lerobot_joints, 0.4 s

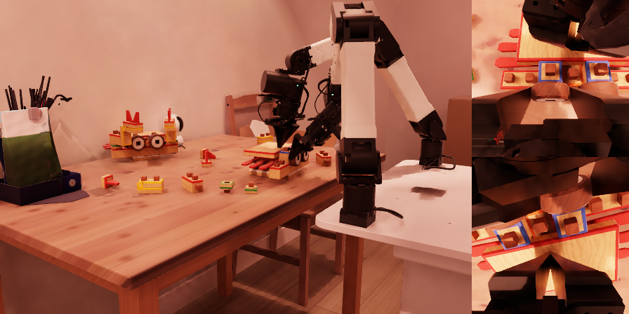R joints 45 125 105 -61 13 53, 351 -4 92, 24 -3 -97, 16 99 1, 0. L joints -60 106 64 -27 -37 121, 289 19 73, 65 7 -76, 10 -99 0, 51. Camera -296 1139 334, 56 -80 -21, -82 -58 0
{"right_j1.pos": 45.4, "right_j2.pos": 124.6, "right_j3.pos": 104.9, "right_j4.pos": -61.2, "right_j5.pos": 12.6, "right_j6.pos": 53.1, "right_grip.pos": 0, "left_j1.pos": -59.6, "left_j2.pos": 106.5, "left_j3.pos": 63.8, "left_j4.pos": -26.6, "left_j5.pos": -37.4, "left_j6.pos": 121.3, "left_grip.pos": 58}

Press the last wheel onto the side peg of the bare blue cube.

{"right_j1.pos": 45.2, "right_j2.pos": 125.6, "right_j3.pos": 104.3, "right_j4.pos": -61.8, "right_j5.pos": 12.5, "right_j6.pos": 53.4, "right_grip.pos": 0, "left_j1.pos": -59.8, "left_j2.pos": 105.9, "left_j3.pos": 63.7, "left_j4.pos": -27.4, "left_j5.pos": -36.6, "left_j6.pos": 121.5, "left_grip.pos": 44}
